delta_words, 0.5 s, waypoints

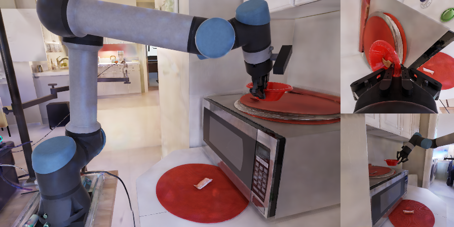R 306 151 693, 37 80 47, -51 59 -62, 12. Camera 552, -1 30 95, 100 2 0

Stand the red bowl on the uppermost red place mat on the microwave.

R right 102 down 24 away 48 cw 2 tipright 1 close 1
